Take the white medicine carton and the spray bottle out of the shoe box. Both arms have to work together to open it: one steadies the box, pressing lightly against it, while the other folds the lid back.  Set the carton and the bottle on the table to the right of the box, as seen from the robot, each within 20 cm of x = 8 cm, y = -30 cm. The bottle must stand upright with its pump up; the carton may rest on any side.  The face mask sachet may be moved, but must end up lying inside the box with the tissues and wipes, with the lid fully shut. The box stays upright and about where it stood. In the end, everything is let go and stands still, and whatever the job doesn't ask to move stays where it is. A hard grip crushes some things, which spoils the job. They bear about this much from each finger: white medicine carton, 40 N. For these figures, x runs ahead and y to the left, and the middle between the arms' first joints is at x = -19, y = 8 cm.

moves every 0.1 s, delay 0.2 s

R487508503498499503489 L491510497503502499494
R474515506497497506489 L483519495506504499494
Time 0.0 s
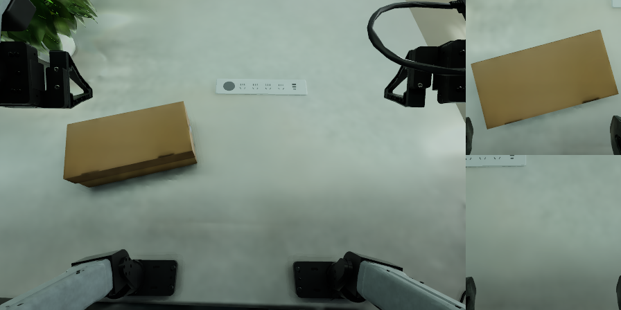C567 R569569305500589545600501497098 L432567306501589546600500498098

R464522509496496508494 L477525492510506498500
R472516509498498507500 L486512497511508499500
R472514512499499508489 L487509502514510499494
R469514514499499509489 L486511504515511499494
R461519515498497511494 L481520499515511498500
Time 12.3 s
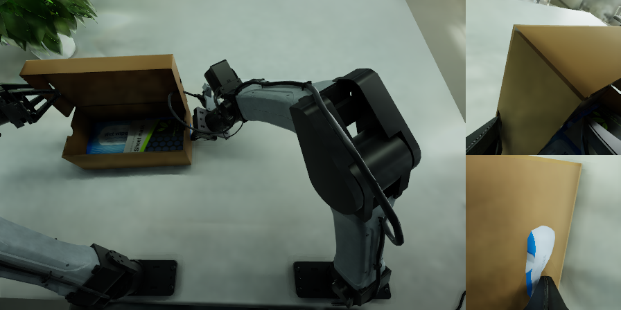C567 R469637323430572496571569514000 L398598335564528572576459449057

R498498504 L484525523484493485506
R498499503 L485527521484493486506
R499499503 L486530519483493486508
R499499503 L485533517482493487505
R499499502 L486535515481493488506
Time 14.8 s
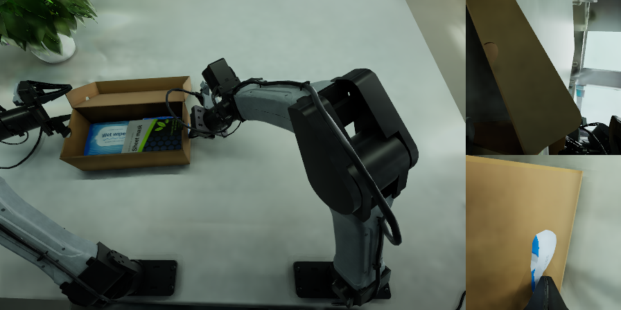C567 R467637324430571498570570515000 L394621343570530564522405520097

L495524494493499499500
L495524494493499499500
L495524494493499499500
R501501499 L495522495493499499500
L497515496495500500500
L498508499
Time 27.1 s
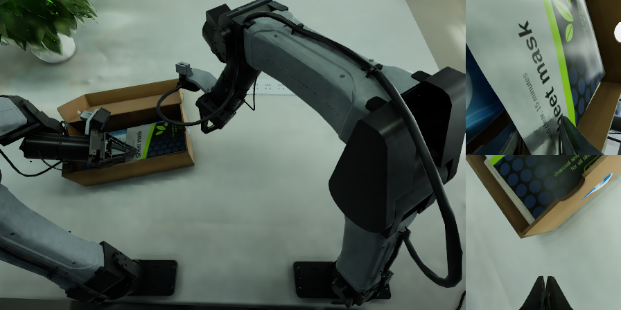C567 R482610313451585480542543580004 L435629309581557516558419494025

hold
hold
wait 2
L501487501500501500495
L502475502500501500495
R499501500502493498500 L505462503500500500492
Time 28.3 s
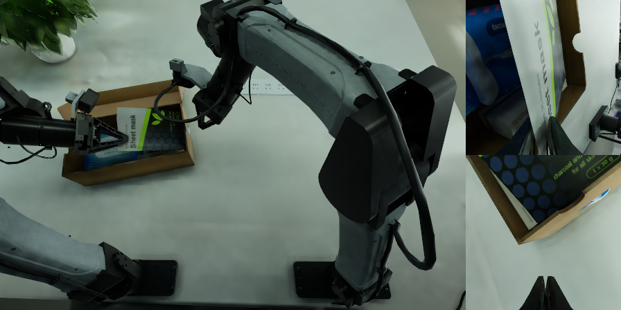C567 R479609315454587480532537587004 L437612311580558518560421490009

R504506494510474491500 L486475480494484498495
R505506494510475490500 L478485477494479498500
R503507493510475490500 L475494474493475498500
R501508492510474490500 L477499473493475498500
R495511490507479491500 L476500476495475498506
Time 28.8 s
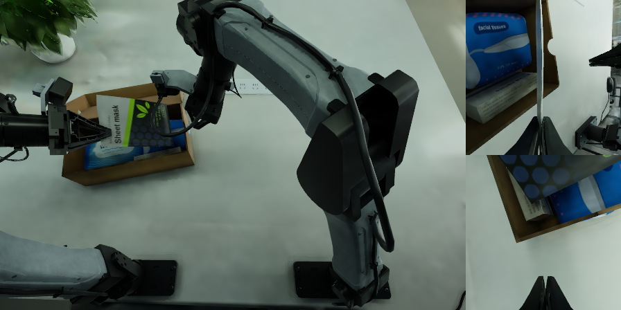C567 R477609315465592481507523597004 L432601305574558532561421502004

R490514489505484492500 L474501478496475499500
R483516487503489493500 L473502478496475499500
R478518487502491494500 L473502478496475499500
R475517487502493495500 L473502478496475499500
R474517487502494495500 L473502478496475499500
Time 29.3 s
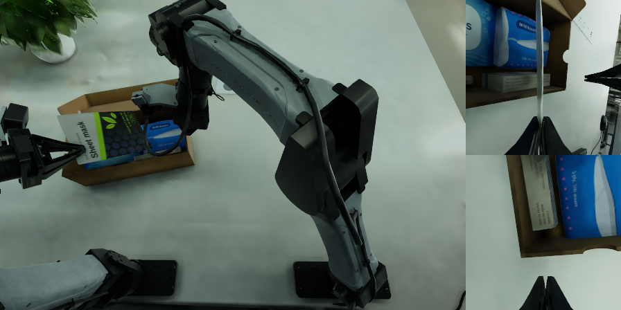C567 R469613311473595482488516598004 L422599295560560553558422524004

R485513491501497495500 L482504485497483499500
R487512493501498495500 L483505486497485499500
R489511493501499495500 L484506486497486498500
R488511493501499495500 L482506484497484498500
R493510492500499495500 L487505488497489499500
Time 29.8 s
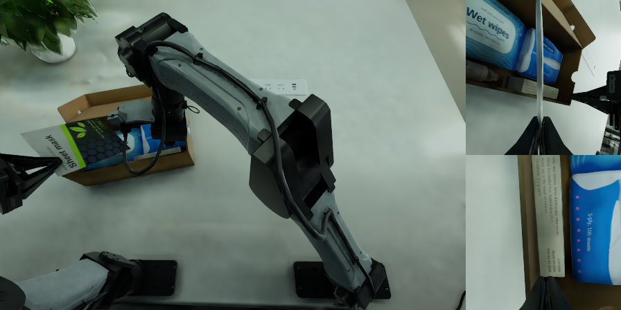C567 R459617308475595482482514597004 L414598289544561566551422538004

R495510492500499495500 L494506494497494499500
R498509494500499495500 L497507497497497498500
R497508495500499495500 L497507497497498498500
R496509495500499495500 L498507497497498499500
R497509494500499495500 L498507497497498499500
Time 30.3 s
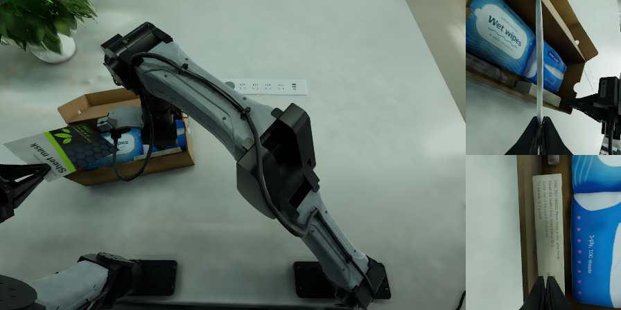C567 R454618306476595482480513597004 L411597286539561569547423542004

R499509493500499495500 L498507497498498499500
R499509493500499495500 L498506498
R500507495500500495500 L498504499
R502507496500500495500 L499502499
R505507496500500495500
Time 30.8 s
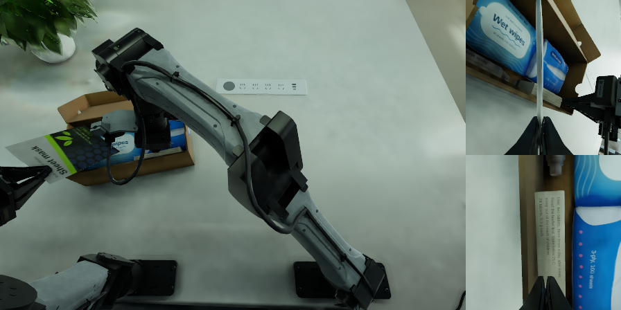C567 R451620305476595482479513597004 L411599286538562569546423544004

R507506496499500495500
R507506496499500495500
R507505496500500495500
R505505497500500496500
R503505498500500497500
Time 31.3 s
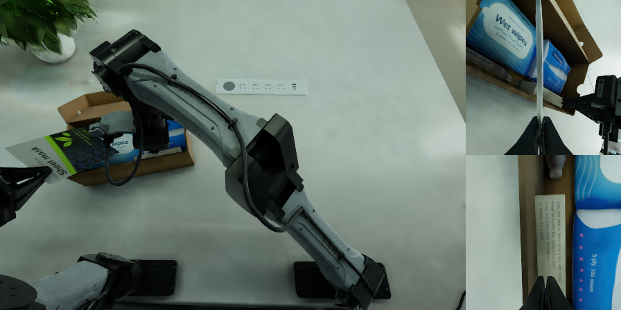C567 R451620304478596482479513597004 L411599286538562569546423545004

R502502499
hold
hold
hold
R499497501
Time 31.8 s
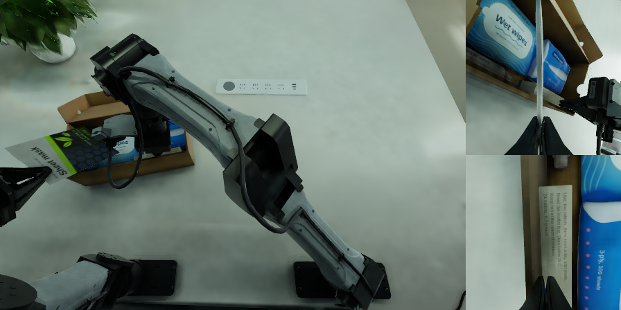C567 R452622304481597482480514597004 L411599286538562569546423545004

R499497501
R500512499495500500500
R500527499491500499500
R500528498491500499500
R500528498492500499500
R501520499495500501500
R501518498496500500500
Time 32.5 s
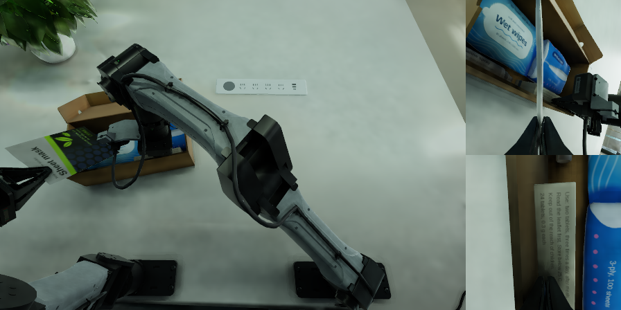C567 R452627303482596477480519596004 L410599286538562569546423545004

R502517499497499499500
R502517500498499498500
R503517499498499497500
R503517499498499497500
R503517499498499497500
R503517499498499497500
R503517500498499497505
R503517500499499497505
R502517504500499498510
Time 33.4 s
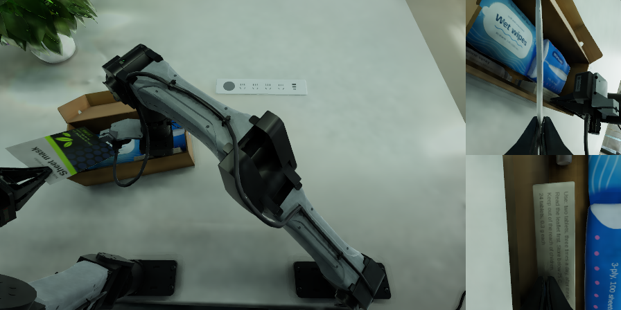C567 R452627303480595476481520596004 L411599286538562568546423545004

R501517508501499498509
R501517509502499497517
R502518509502499497512
R502519510502499497519
R502520511502499497513
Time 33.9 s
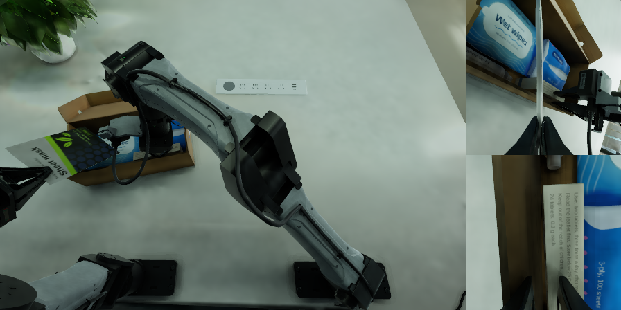C567 R451626306478595479481517597025 L411599286538562568546423545004

R502522512503499497522
R502521511503498497515
R502521510502498497513
R502519508501498498505
R502513502499498499494
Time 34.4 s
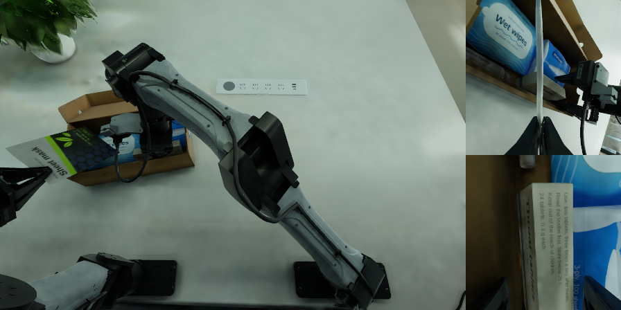C567 R450630310479596484481512598054 L411599286538562568546423545004

R503508497498498499494
R504506494496498499494
R504503492496499499494
R504502490496499500495
R504502488495499499494
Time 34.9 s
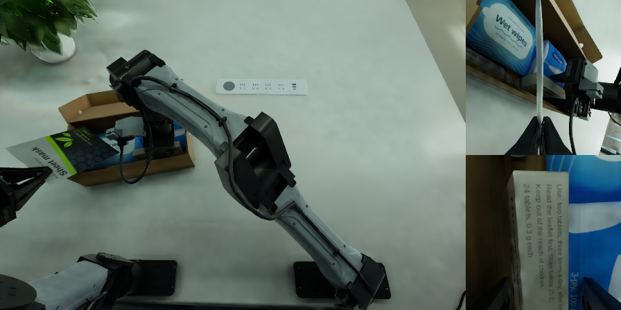C567 R450633310480597484481512597047 L411599286538562568546423545004

R504501487495499499494
R504501489495499499494
R504501489495498499494
R504501490496498499494
R504501490496499499494
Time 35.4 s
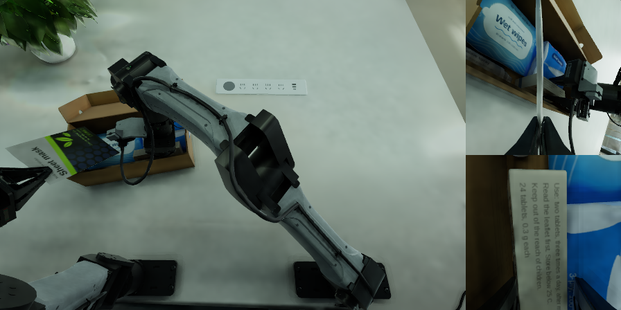C567 R451634309479596483481513597037 L411599286538562568546423545004

R504501491496499498494
R503501493497499498494
R502501494498499499494
R501501497499499499494
R499501500500499500494
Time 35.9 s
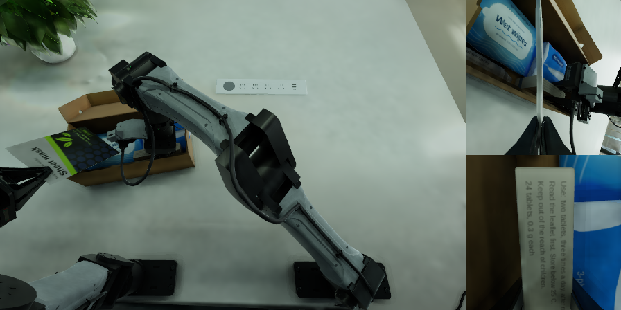C567 R452633307481596480481516597026 L411599286538562568546423545004

R498500502501500501494
R498500503501500501494
R497500504501500501495
R497500504501500501507
R497500503
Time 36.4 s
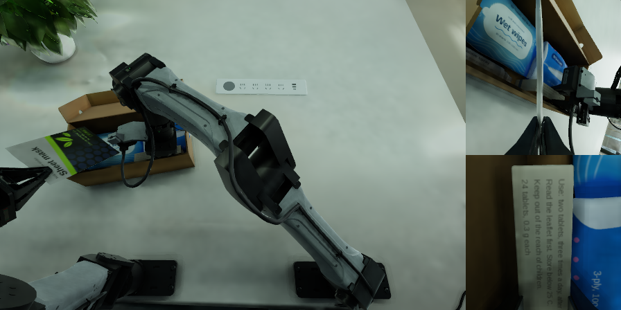C567 R452634306482596479481518596024 L411599286538562568546423545004

R499500502
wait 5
R498486505505500502500
R496471509509500503500
R495460511513500504500
R494447511516500505500
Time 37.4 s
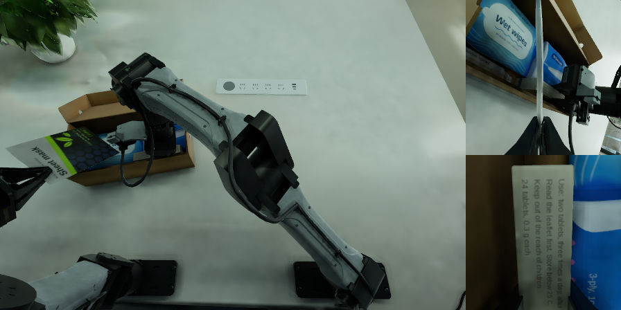C567 R452633307481596480480517597024 L411599286538562568546423545004

R497441507518500505500
R497433507520501506500
R498441508517501506500
R501443508517502506500
R504447507517502504500
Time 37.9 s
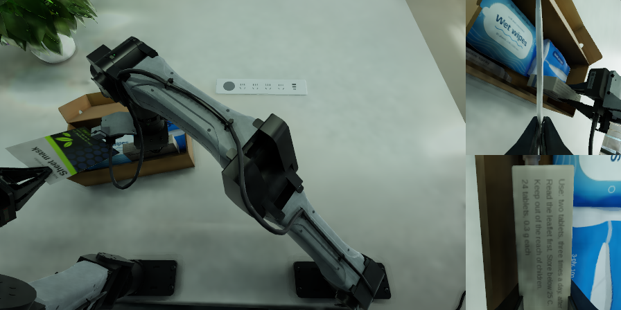C567 R449618309477597496477499597024 L411599286538562568546423545004

R505446505517502503500
R518451504511504503500 L506501506500506499500
R532459504504506502500 L513503512500513499500
R539468504500507501500 L515503514501515499500
R543475507498508501500 L516500515502516501500
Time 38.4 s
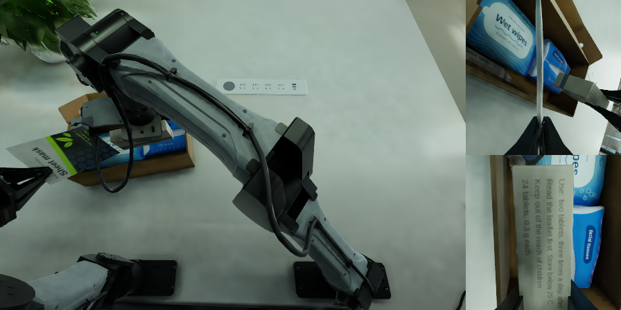C567 R452606309477597507478487597024 L412600287541562567545422544004

R545483505496507501500 L513497515503515502500
R547488501494506501500 L513496517503516502500
R533486500496504503500 L509496513503513502500
R531484501497504505500 L510497513503512502500
R534486500497504505500 L512497513503513501500
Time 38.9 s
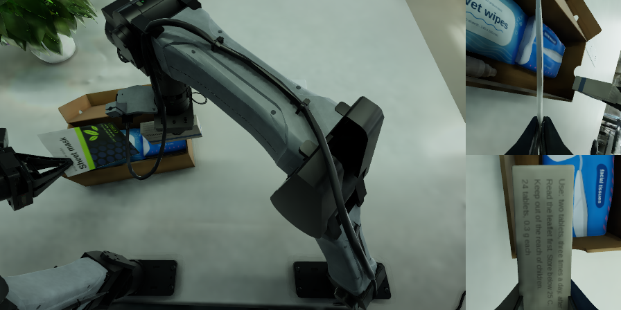C567 R471604311481598502487496599024 L418602292556561557552421533004

R541488497495504504500 L515497516503516501500
R532486499497503504500 L510497513503513501500
R532488499499504504500 L510496513503512501500
R535492495500504503500 L512496513503513501500
R542495492500505503500 L515497516503516500500
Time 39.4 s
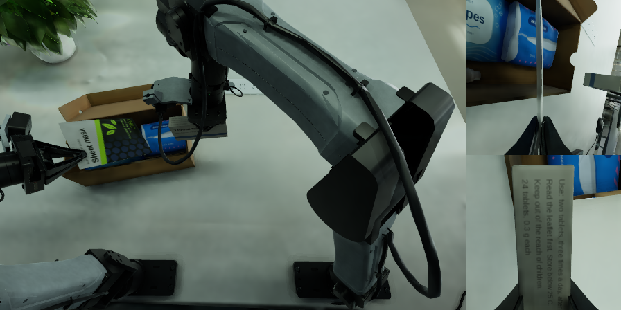C567 R484604313480598496494503600024 L423603296564560548556421524004

R532490497503505504500 L512497512503513500500
R531491500504505504500 L511497512503512500500
R532495499504505504500 L513497512503513500500
R539500496503506503500 L515497515503516500500
R532497497504505503500 L513497512502513500500
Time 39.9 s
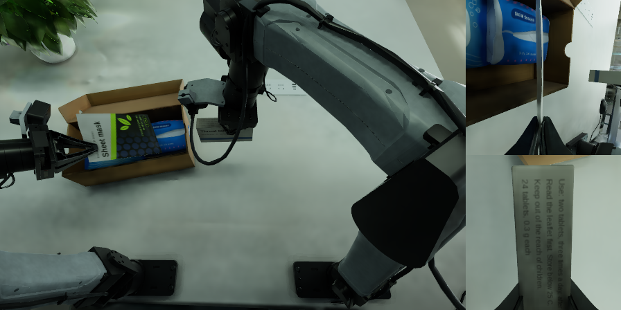C567 R497605311480598495500505600024 L427604300571559538558420514004

R531496499505505504500 L512499511502512500500
R532497498505505504500 L513500511502513500500
R539501495504506503500 L515502513502515499500
R532498498504505503500 L513501510502513499500
R530498498504504503500 L512507509501511500500
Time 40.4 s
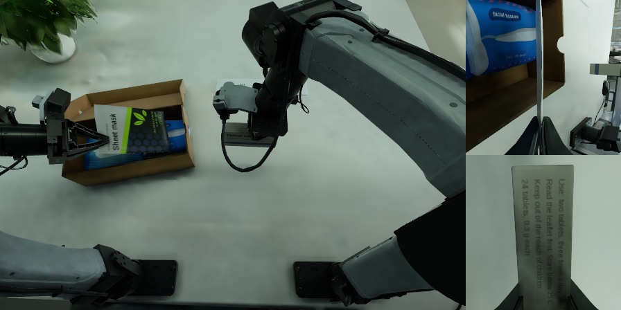C567 R514609309479598497510505599024 L433606306578557525559419501004

R532500497504504503500 L511512509501509500500
R538503493503505502500 L512518511501509501500
R532500495503505502500 L509516510502508502500
R530500496504504502500 L503515507503505503514
R533501496504504502500 L497516503503503503513
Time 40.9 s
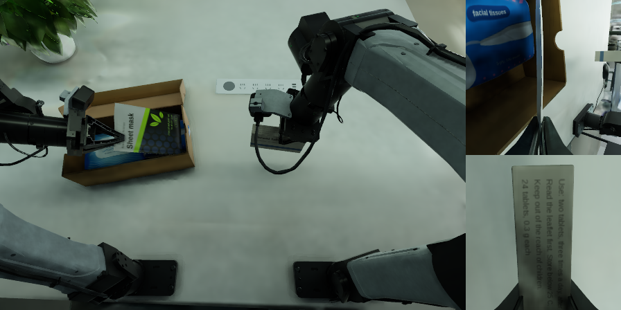C567 R529611308479598499519505598024 L438611309582556515557418496004

R539504493503505502500 L496519500503502503509
R532501495503504501500 L497518499501502502500
R530502494503503501500 L496520498502503505506
R531503494503503501500 L494522499502504508506
R539505492503505501500 L493526498502505510500
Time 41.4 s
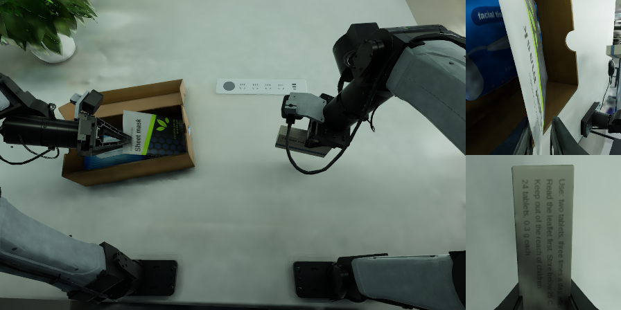C567 R542614307478598502525504597024 L438616310581556515558419492019

R531502494503504501500 L493521498502504509500
R530502494503503501500 L493522499502504508500
R531502494503503501500 L494523498502504508500
R538505492503505501500 L495526498501504509500
R530504492502504501500 L495522498501504508500
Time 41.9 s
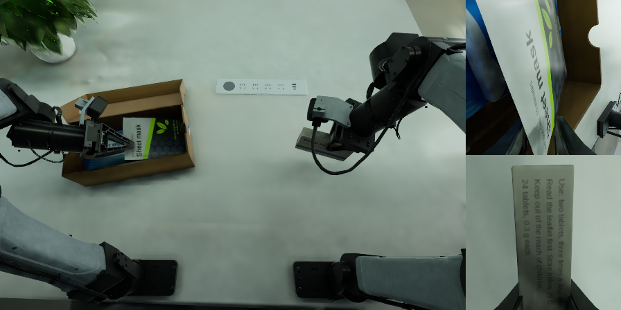C567 R556617306478597505533503594024 L437622309578561514563423489022

R528505492502503501500 L495522499501504508506
R530507493502503501500 L495523499501504509506
R537510492501505501500 L496525499501504509500
R529510492500504501500 L496521499500504508500
R528510493500503501500 L497515500500503506500
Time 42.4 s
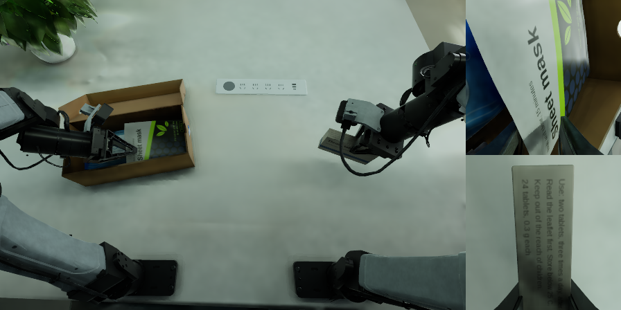C567 R572619305479597509542501591025 L435629308573566514568428486028

R530509493500503501500 L498510501500503505500
R538510493500505501500 L499507500499502504500
R531507495501504500500 L500506499499502503500
R531505498502504500500 L496501498499502503500
R532504498502504499500 L491497498
